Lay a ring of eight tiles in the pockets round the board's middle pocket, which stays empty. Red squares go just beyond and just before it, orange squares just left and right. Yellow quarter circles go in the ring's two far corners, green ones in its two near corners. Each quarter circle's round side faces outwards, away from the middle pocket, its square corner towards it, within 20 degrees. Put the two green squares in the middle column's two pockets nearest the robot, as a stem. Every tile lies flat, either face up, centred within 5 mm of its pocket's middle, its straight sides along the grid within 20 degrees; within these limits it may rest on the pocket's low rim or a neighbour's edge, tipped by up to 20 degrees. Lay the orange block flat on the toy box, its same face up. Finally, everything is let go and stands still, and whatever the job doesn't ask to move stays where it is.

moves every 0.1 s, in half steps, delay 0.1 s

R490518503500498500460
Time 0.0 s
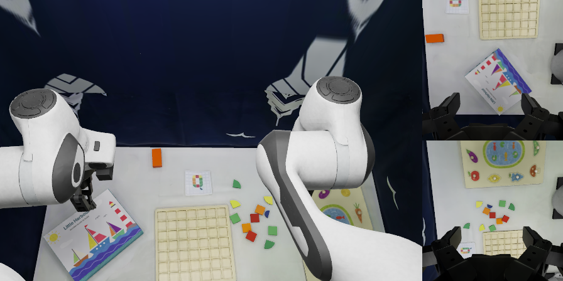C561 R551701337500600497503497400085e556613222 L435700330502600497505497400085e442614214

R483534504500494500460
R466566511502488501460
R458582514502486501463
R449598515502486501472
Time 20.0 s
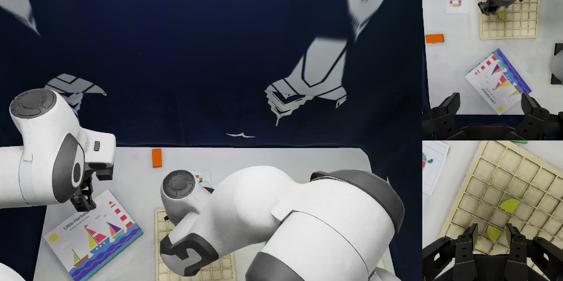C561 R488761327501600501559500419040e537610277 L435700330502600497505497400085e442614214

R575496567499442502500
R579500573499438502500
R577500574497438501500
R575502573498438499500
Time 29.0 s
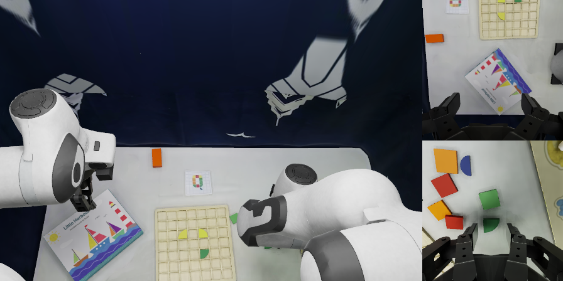C561 R545768316493598480594500467040e553607270 L435700330502600497505497400085e442614214

R499512502
hold
hold
hold
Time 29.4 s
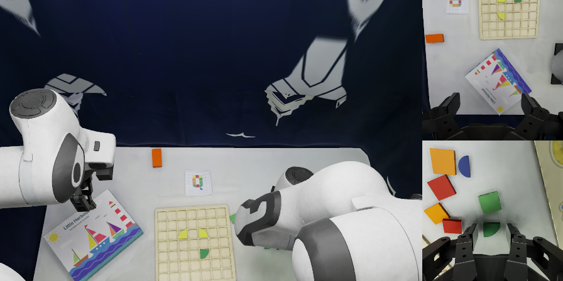C561 R545769316493598481594501467040e552607273 L435700330502600497505497400085e442614214

hold
R500500500500500500472
R500500500500500500472
R500500500500500500475
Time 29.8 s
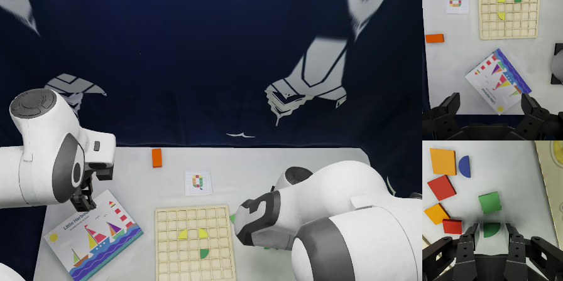C561 R545769316493598481594501467028e552607274 L435700330502600497505497400085e442614214

R498500499500500500484
R498500499500500500489
R500500500500500500489
R500500500500500500489
hold
R500486500
R500474500498500499490
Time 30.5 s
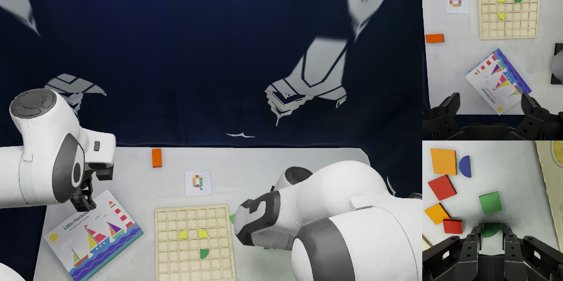C561 R545769316493598481594501467023e552607272 L435700330502600497505497400085e442614214

R486462503499510497490
R474462507500518494490
R444474511506530489490
R429484514509542486490
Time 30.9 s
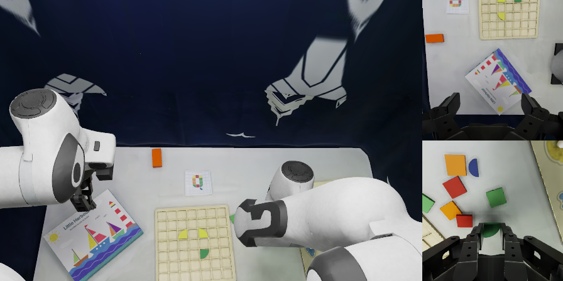C561 R541762317494598482591498458023e554606264 L435700330502600497505497400085e442614214

R408494510515548489490
R404500506517552489490
R398502498517554496490
R396502493515554499490
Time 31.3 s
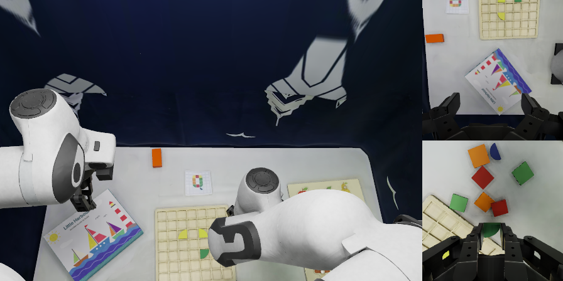C561 R520761319497600496566499424023e549606262 L435700330502600497505497400085e442614214

R393500483513554505490
R394502475512552509490
R398502465507550511490
R403502463503548514490
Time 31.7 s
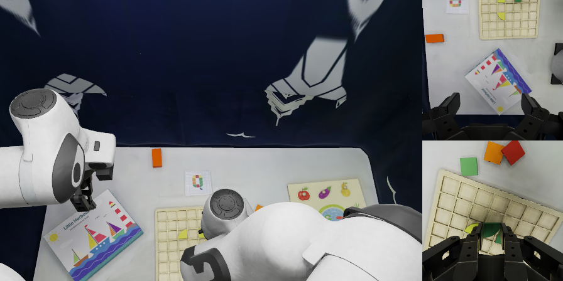C561 R499761314492599506532508406023e542607264 L435700330502600497505497400085e442614214

R419504465499540513490
R436510467498532510490
R462518477498522506490
R473522487499512504490
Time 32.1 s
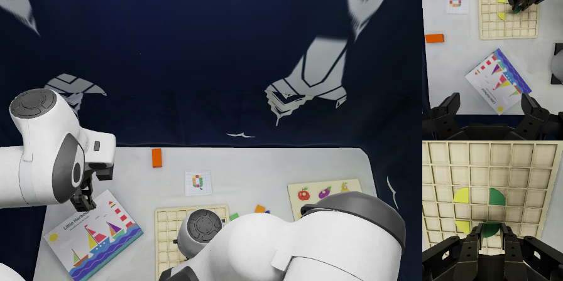C561 R486762307487599507509509401023e536608267 L435700330502600497505497400085e442614214

R491522496
R496518500
R500510504
R499508502
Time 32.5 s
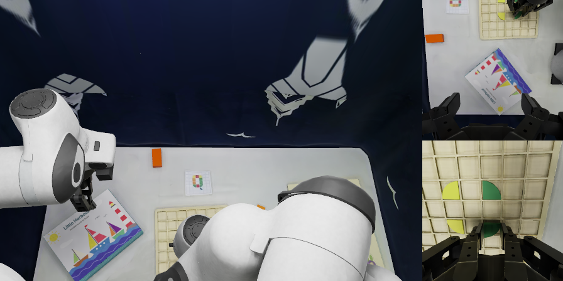C561 R484766306486599507505508400023e531610272 L435700330502600497505497400085e442614214

R498504499
hold
hold
hold
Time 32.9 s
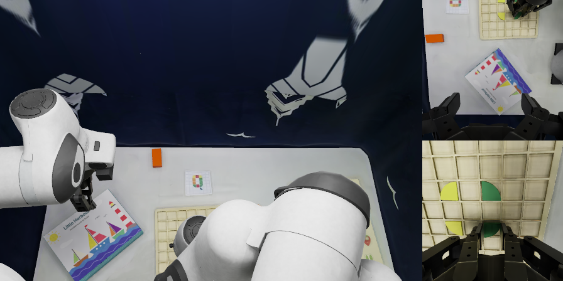C561 R484767306486599507505508400023e530611274 L435700330502600497505497400085e442614214

R497498501500500500517
R497498501500500500517
R500496500500500500516
R501494498500500500508
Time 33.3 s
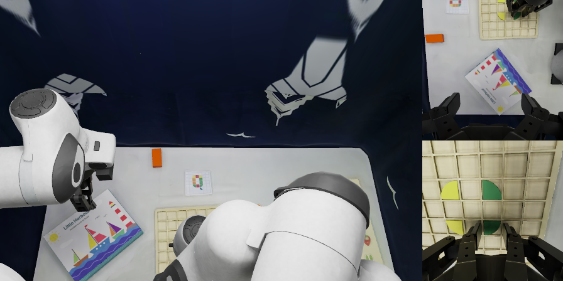C561 R484767307486599508506508401036e530611273 L435700330502600497505497400085e442614214

R503486499
R500478500
R517474513501490498500
R532476523501478496500
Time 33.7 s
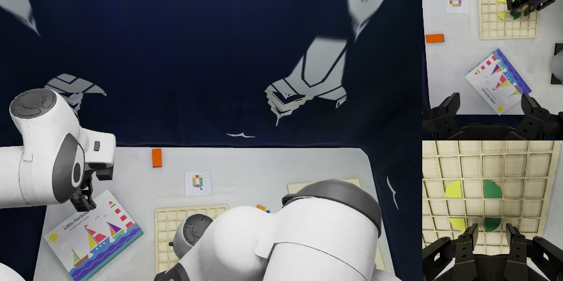C561 R484764307486599508507509401040e533609270 L435700330502600497505497400085e442614214

R565486544500462494500
R579490556501450492500
R599496559499442491500
R605498555499436491500
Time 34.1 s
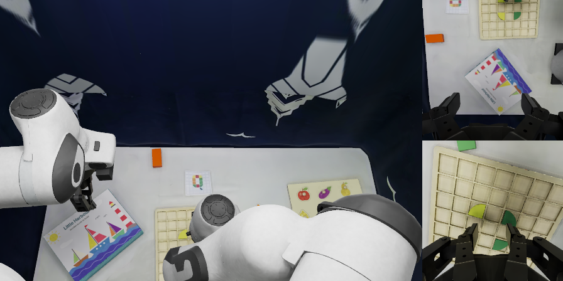C561 R497761316489599505537509408040e540607266 L435700330502600497505497400085e442614214

R610500542498436493500
R610498537498436493500
R609498522498436493500
R609498518498434493500
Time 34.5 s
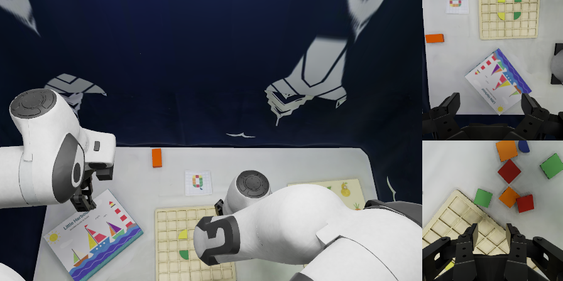C561 R522761325494600499580505440040e547606266 L435700330502600497505497400085e442614214

R604498507496438494500
R600500502495442496500
R578500498496452499500
R562504494496460499500
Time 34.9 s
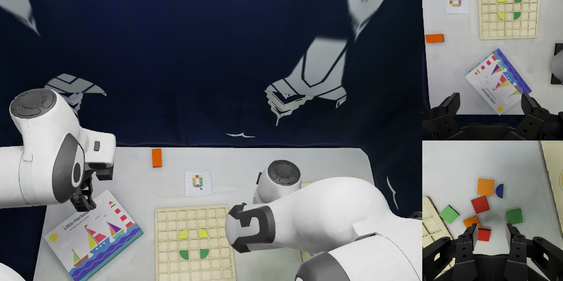C561 R540761327497600495597501474040e552606265 L435700330502600497505497400085e442614214

R537508493498474499500
R525512497498486499500
R511510498500494500500
R504506500
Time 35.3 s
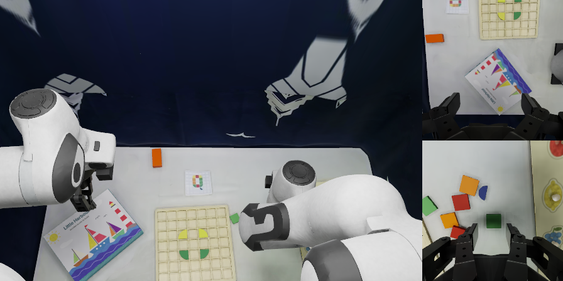C561 R547763325499600493600501491040e554606266 L435700330502600497505497400085e442614214

hold
hold
hold
R500510500
R500520500501498498500
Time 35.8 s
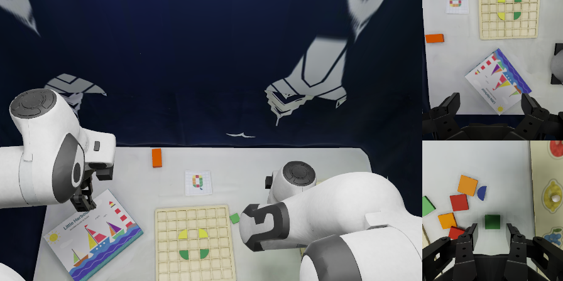C561 R547763326499600493600501491040e553606268 L435700330502600497505497400085e442614214

R500530500
R499530502
R499520504
R497512501
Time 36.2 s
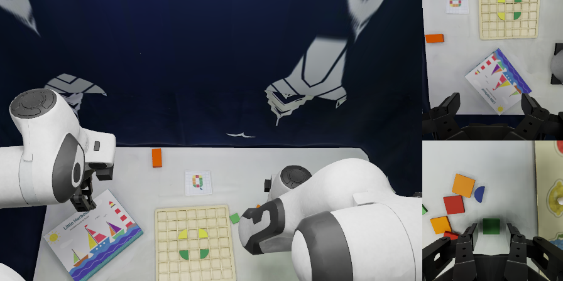C561 R548768325500600494600500492040e552608275 L435700330502600497505497400085e442614214

R499504502
hold
hold
hold
R498502499500500500472
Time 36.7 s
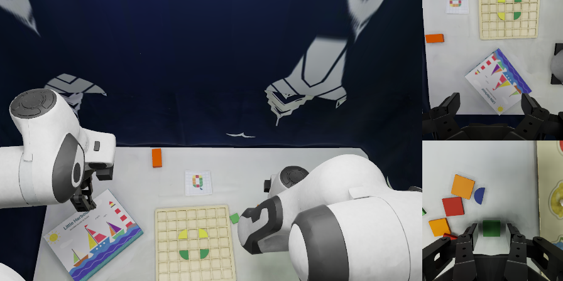C561 R548769326500600494600500492040e552608277 L435700330502600497505497400085e442614214

R498500499500500500472
R498500499500500500476
R500500500500500500485
R500500500500500500488
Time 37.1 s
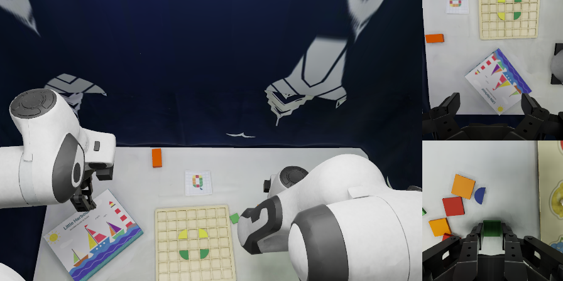C561 R547769326500600494600500492024e552608277 L435700330502600497505497400085e442614214

R500500500500500500488
R500486500500500500488
R500472500
R478460496
R460460493498498499490
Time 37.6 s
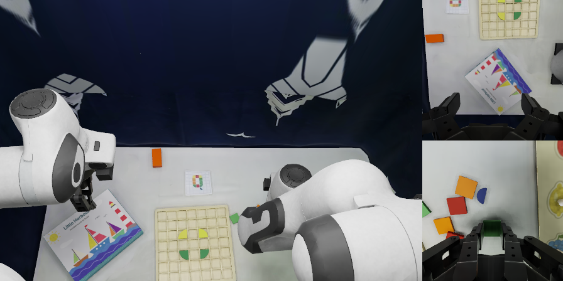C561 R546765326499600494600500492024e552607271 L435700330502600497505497400085e442614214

R420474485498494499490
R398484481500494500490
R381496463499494502490
R378498454500492500490
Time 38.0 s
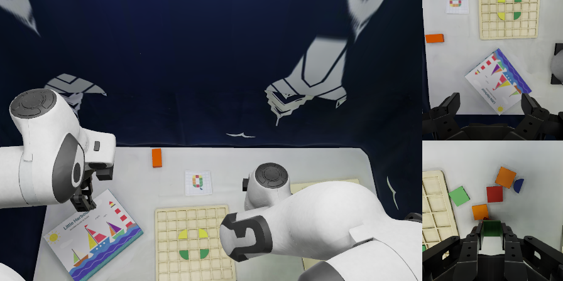C561 R530761323500600494600500497024e550606264 L435700330502600497505497400085e442614214

R383500441500492500490
R386500433500494500490
R399500423499494502490
R408500420500494500490
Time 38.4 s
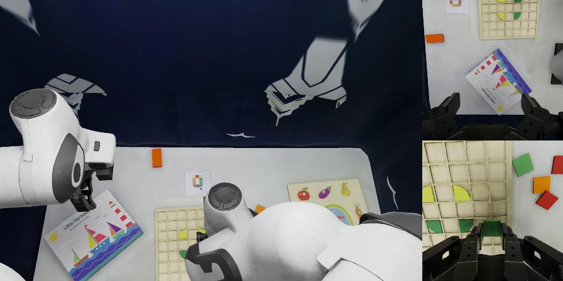C561 R503761308500600493600500503024e545606261 L435700330502600497505497400085e442614214

R431506427500494500490
R447510437
R469520463
R481526476500498500490
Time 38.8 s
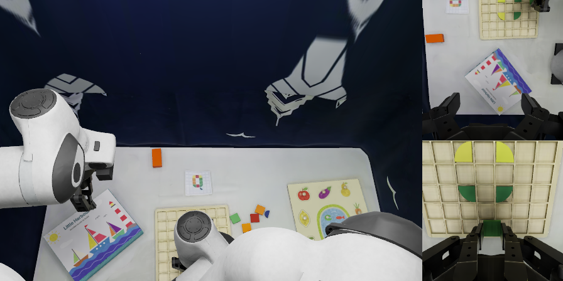C561 R493762296500600493600500506024e542606260 L435700330502600497505497400085e442614214

R494526493
R498522499
R499512502
R501510503
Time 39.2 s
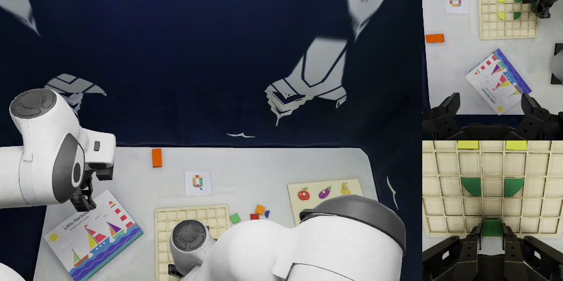C561 R491767293500600493600500507024e536608265 L435700330502600497505497400085e442614214

R501504503
hold
hold
hold
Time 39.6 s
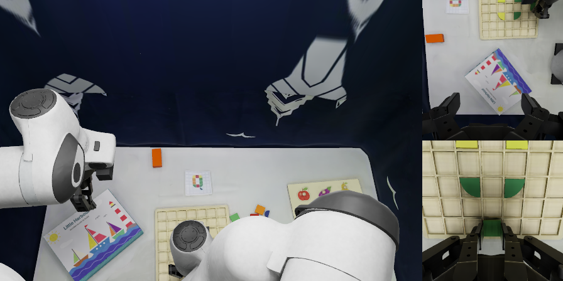C561 R491768293500600493600500507024e535608266 L435700330502600497505497400085e442614214

R501500503500500500516
R501498503500500500516
R500496500500500500516
R500494500500500500508
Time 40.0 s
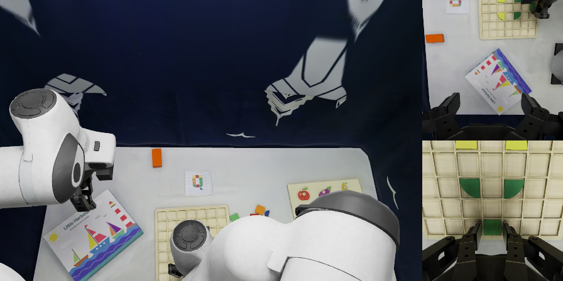C561 R491768294500600493600501507036e536608266 L435700330502600497505497400085e442614214

R501484498
R501478498
R514472514500506500500
R527474531499512502500
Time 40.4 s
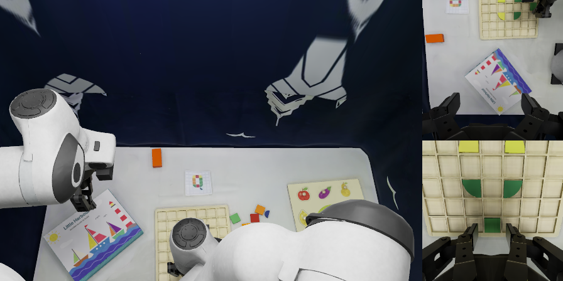C561 R491764294500600494600501506040e539607262 L435700330502600497505497400085e442614214

R555484559499522504500
R569490573496528505500
R591496577494532504500
R598498576494534504500
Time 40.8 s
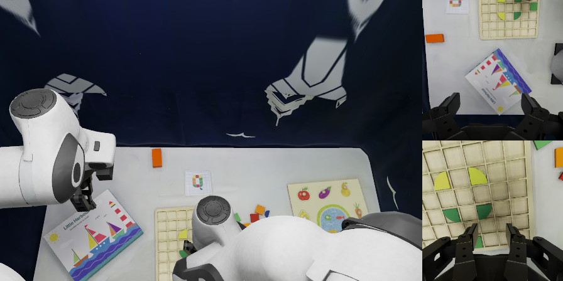C561 R503761306496600493599503488040e545606260 L435700330502600497505497400085e442614214

R600498564493534506500
R598500552493532506500
R581502535496526505500
R567504526499520504500
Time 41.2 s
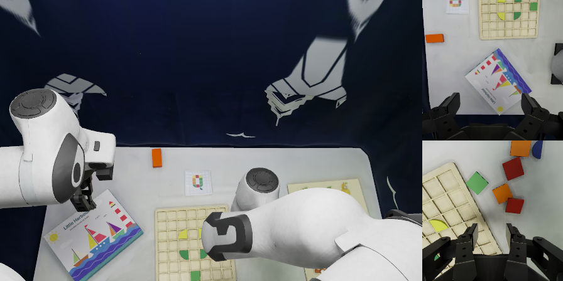C561 R523761319491599490593505464040e550606264 L435700330502600497505497400085e442614214

R543510512499512502500
R529514509499508502500
R509510504
R499504502
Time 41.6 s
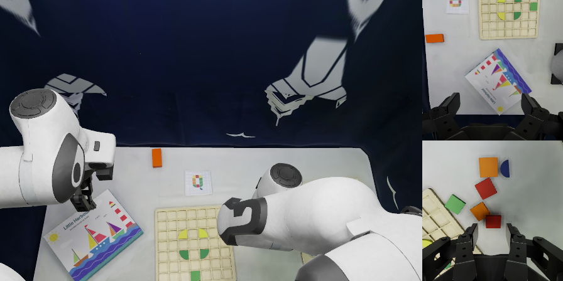C561 R532763322488599490589506456040e551606266 L435700330502600497505497400085e442614214

hold
hold
hold
hold
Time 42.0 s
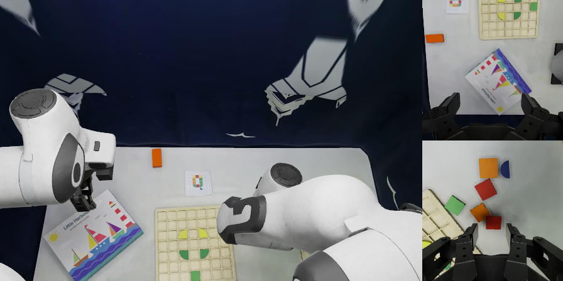C561 R532763322488599490589506456040e551606267 L435700330502600497505497400085e442614214

R500508500
R503516499502502501500
R503526499
R502526501
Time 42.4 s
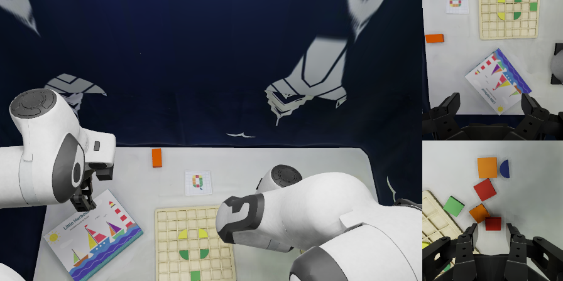C561 R532765322488599491589507455040e550607269 L435700330502600497505497400085e442614214

R499518504
R499510504
R500504500
hold
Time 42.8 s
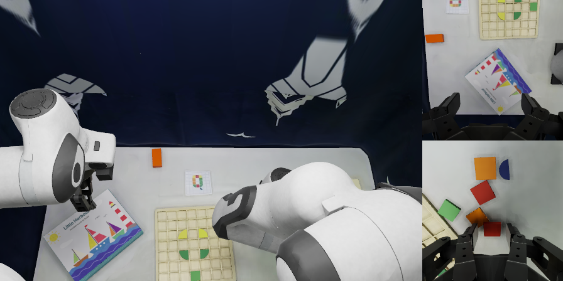C561 R532768322488599491589507455040e547608274 L435700330502600497505497400085e442614214

hold
hold
R500502500500500500472
R502500501500500500472
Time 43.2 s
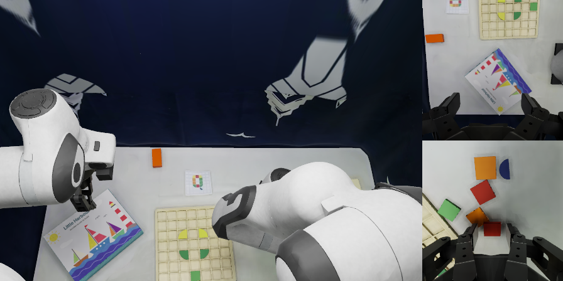C561 R532768322488599491589507455038e547608275 L435700330502600497505497400085e442614214

R500500500500500500476
R499500502500500500485
R500500500500500500488
R500500500500500500488
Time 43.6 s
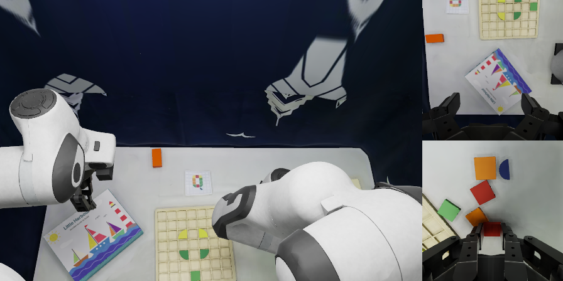C561 R532768322488599491589507455024e547608274 L435700330502600497505497400085e442614214

R500488500500500500488
R500476500
R484466498498494499490
R469466497498488499490
R436476495495478496490
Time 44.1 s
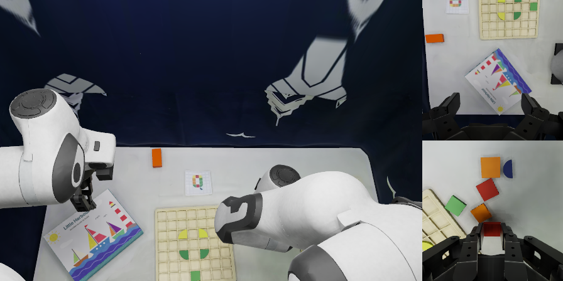C561 R530764322488599490590507458024e549606269 L435700330502600497505497400085e442614214

R417486492493472495490
R399494483491466495490
R397500478491464496490
R401500467491466496490
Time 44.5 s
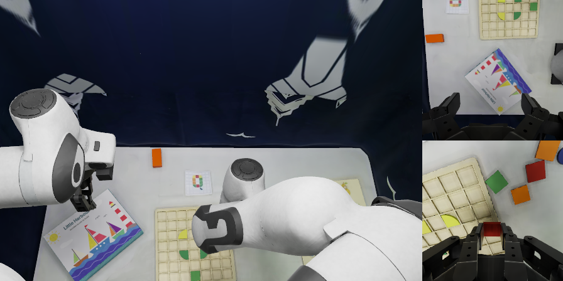C561 R512761319494599484598503479024e546607268 L435700330502600497505497400085e442614214

R405500464491468496490
R424502465493472497490
R437508470492478499490
R464514482494486500490
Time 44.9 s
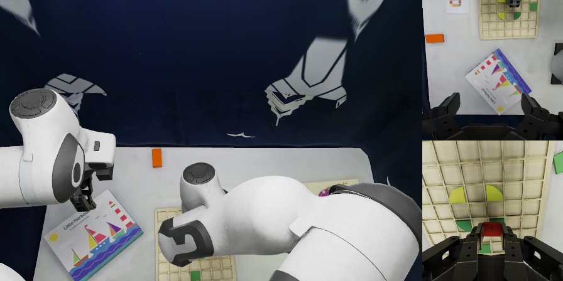C561 R493762311501597477600500503024e539608272 L435700330502600497505497400085e442614214

R477520487496492500490
R493518495
R496514499
R499508502
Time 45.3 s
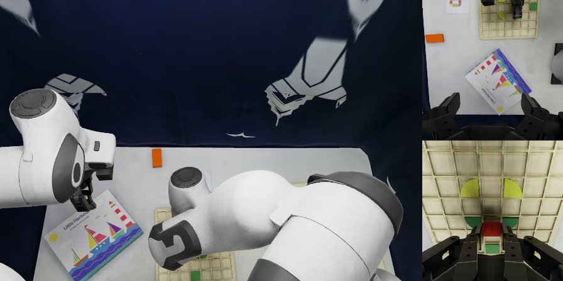C561 R490765309502597475600500507024e535610276 L435700330502600497505497400085e442614214

R499508502
R500506500
hold
hold
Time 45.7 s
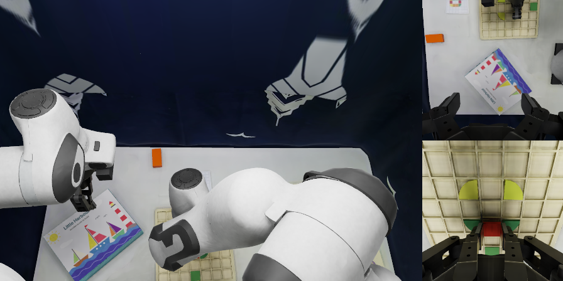C561 R490767309502597475600500507024e534611277 L435700330502600497505497400085e442614214

hold
R499496502500500500516
R499496502500500500516
R500494500500500500516
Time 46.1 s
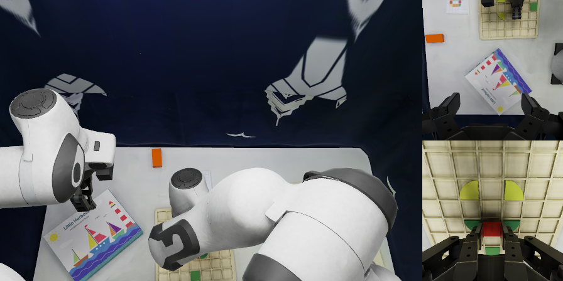C561 R490766309501597475600500507028e534610277 L435700330502600497505497400085e442614214

R501494498500500500508
R500488500
R500482500
R515478510504500500500
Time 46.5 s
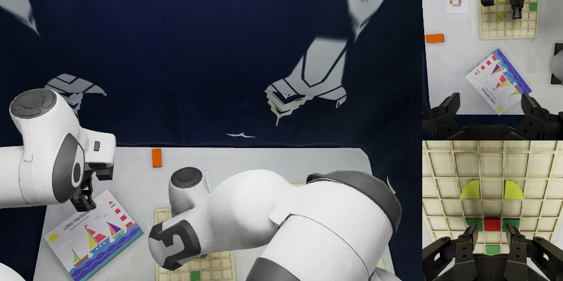C561 R490765310501597475600500507040e536610275 L435700330502600497505497400085e442614214

R531480520506500500500
R561488536511498500500
R576492548515496501500
R592498550519496501500
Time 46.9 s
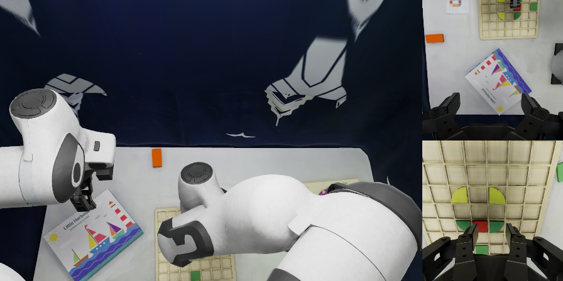C561 R497761315501598480600501508040e540608271 L435700330502600497505497400085e442614214

R596498545519496501500
R595500538516496502500
R592500535516498502500
R577502523515498501500
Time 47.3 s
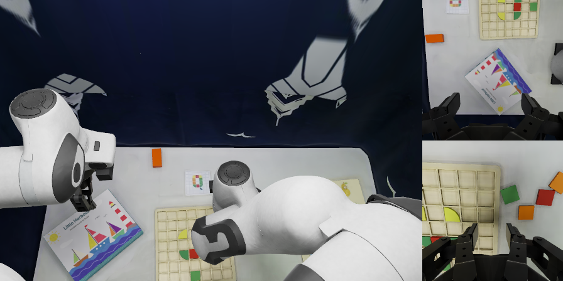C561 R516761324500600493600501510040e547607268 L435700330502600497505497400085e442614214

R563504513513498501500
R538510506506498500500
R525512507504498500500
R509510504
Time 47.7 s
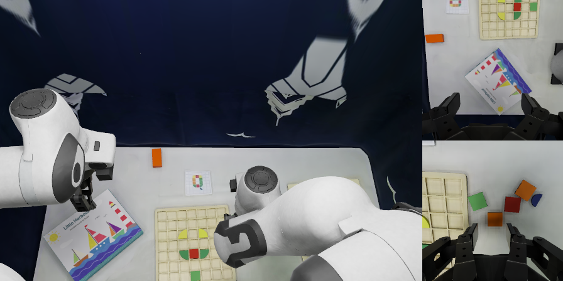C561 R527762327499600500599501511040e550606267 L435700330502600497505497400085e442614214

R501504503
hold
hold
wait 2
R500510500
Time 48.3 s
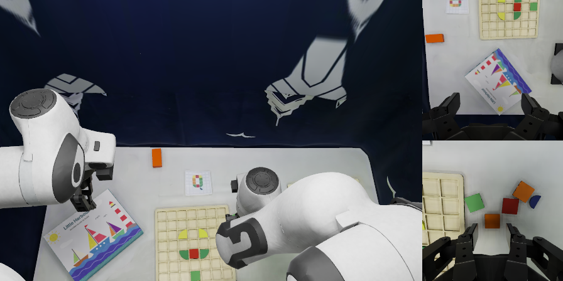C561 R528763327500600500599500511040e549607270 L435700330502600497505497400085e442614214

R502522501
R501532503
R500532504
R500522504
